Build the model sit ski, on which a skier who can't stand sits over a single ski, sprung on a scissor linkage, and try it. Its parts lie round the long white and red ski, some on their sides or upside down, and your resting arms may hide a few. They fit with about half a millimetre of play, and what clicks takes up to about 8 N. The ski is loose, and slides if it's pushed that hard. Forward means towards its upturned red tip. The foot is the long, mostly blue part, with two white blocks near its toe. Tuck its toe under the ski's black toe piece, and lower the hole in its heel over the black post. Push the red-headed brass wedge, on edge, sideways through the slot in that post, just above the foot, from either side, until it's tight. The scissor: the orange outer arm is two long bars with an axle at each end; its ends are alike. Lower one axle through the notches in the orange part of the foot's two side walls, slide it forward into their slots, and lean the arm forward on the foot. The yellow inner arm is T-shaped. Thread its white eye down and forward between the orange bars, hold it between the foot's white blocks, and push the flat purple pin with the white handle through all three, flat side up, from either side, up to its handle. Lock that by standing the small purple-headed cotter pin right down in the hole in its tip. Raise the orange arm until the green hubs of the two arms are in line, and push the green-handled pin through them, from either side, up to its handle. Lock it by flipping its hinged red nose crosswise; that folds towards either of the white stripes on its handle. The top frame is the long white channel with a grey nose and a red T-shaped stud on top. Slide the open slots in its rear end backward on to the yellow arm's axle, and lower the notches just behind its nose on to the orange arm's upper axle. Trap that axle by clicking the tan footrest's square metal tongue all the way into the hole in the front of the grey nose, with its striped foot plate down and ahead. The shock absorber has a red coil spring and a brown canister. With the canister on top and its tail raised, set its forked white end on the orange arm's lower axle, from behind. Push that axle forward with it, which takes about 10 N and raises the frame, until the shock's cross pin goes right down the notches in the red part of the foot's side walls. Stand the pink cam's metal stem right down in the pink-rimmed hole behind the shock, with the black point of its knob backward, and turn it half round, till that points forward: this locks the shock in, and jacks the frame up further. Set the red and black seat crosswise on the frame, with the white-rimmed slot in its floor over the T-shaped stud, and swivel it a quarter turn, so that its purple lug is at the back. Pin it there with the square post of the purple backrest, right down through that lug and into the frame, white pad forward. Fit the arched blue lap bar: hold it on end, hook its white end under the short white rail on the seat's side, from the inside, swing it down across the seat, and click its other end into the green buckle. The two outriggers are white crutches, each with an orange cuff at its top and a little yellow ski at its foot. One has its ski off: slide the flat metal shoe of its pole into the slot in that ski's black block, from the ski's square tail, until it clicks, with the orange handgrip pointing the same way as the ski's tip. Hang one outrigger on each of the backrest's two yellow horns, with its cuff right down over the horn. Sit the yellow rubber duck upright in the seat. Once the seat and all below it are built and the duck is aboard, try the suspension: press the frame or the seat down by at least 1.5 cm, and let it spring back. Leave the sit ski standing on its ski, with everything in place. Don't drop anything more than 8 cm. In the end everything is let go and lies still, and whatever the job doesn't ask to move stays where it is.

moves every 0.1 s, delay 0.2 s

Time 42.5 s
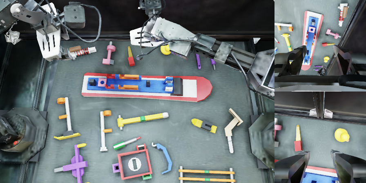C569 R504679366494590543401498489034 L439647342522597513478492597060

R473508509504497503500 L464496496500490503500
R470514510504496502500 L457494495501489504500
R476506508503497502500 L467496497501491503500
R478507507503496502500 L472498496500492503500
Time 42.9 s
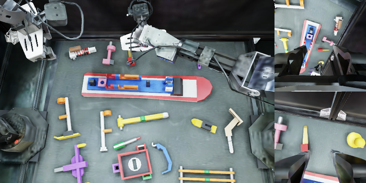C569 R496687368493589544401500485034 L428645340518597516469490595060

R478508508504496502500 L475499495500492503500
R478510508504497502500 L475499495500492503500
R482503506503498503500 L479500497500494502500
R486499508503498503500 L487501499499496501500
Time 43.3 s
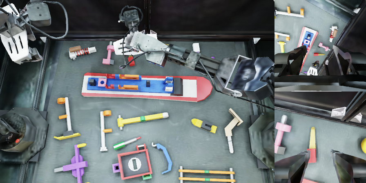C569 R490696370492589545402501481034 L419643338515597519462488592060

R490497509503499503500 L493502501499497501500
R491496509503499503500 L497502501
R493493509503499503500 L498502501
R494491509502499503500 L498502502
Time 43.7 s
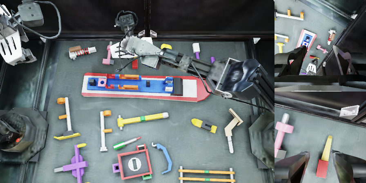C569 R487702371492589545402501480034 L417643338514597519459488590060

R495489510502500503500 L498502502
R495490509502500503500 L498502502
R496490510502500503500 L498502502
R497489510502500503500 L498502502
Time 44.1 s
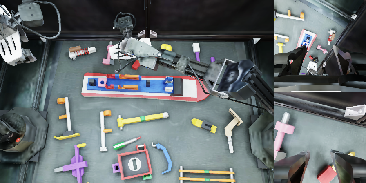C569 R486704371492589545402501479034 L417643338514597519459488590060

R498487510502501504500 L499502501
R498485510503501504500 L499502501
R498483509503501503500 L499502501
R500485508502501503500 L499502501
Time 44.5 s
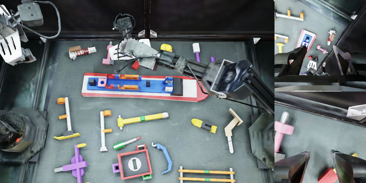C569 R485706372491589545402501478034 L416643338514597519459488590060

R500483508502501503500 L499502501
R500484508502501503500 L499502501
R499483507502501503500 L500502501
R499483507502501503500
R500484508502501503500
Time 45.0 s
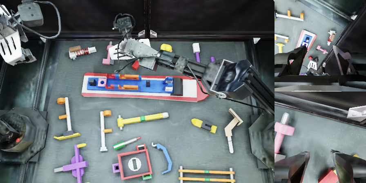C569 R485706372491588546402501478034 L416643338513597519459488590060

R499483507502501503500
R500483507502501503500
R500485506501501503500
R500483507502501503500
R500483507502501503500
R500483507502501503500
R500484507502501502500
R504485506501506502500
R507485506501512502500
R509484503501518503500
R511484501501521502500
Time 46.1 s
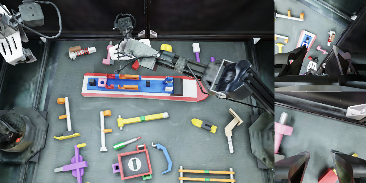C569 R487706372494589545401501484034 L416644338513597518458488590060

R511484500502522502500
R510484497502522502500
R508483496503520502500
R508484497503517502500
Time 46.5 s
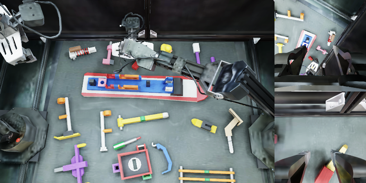C569 R492706371507589544401502512034 L416644338513597518458488590060

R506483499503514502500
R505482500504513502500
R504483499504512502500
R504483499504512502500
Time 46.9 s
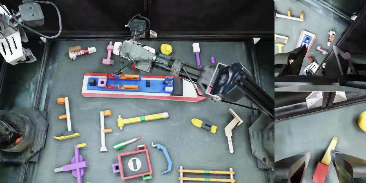C569 R496706369516589543405503531034 L416644338513597518458488590060

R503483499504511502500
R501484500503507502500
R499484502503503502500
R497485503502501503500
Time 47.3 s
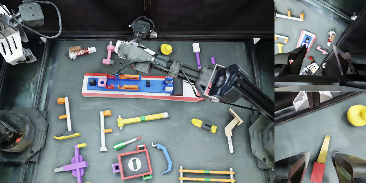C569 R498706368523588542409503542034 L416644338513597518458488590060

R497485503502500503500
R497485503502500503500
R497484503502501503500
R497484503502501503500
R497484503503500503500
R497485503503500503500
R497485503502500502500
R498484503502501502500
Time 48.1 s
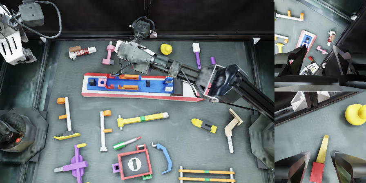C569 R498706368523588543410503543034 L416644338513597518458488590060

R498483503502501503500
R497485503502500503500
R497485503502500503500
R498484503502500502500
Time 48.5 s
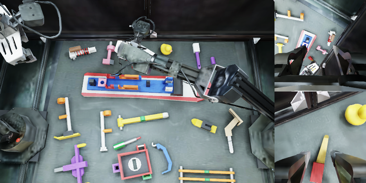C569 R498706368523588543410502543034 L416644338513597518458488590060

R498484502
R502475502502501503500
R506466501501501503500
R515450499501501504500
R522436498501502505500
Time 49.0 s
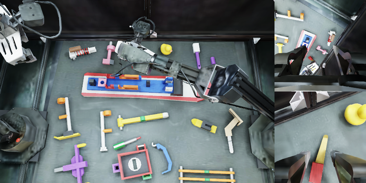C569 R499705367524588542410504543034 L416644338513597518458488590060

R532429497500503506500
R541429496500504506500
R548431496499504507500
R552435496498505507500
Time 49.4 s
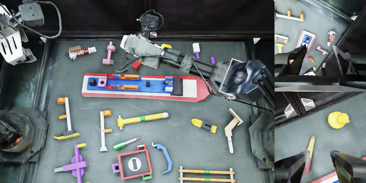C569 R509689363523589539411503545034 L416644338513597518458488590060

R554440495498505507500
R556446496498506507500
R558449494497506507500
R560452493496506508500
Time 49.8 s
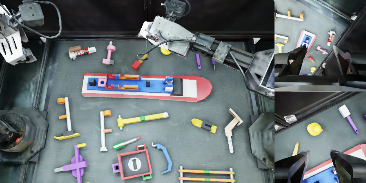C569 R526672361520592534413500550034 L416644338513597518458488590060

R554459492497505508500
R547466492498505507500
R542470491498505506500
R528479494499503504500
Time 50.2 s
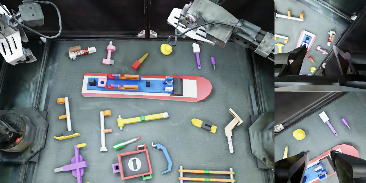C569 R543660357514595528416497555034 L416644338513597518458488590060

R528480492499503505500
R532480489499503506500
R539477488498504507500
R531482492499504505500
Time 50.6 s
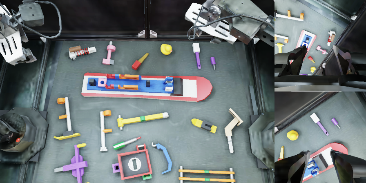C569 R553655354510596524418494557034 L416644338513597518458488590060

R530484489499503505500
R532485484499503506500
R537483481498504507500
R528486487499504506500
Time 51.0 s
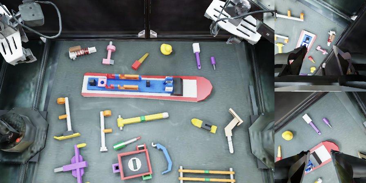C569 R563650349505598521421491560034 L416644338513597518458488590060

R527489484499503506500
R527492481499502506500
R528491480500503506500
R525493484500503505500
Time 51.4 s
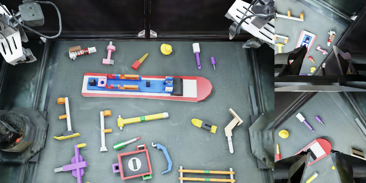C569 R572647343498598519424486563034 L416644338513597518458488590060

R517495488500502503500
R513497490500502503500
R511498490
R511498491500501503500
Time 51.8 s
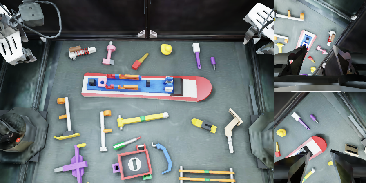C569 R578645338494598519426483565034 L416644338513597518458488590060

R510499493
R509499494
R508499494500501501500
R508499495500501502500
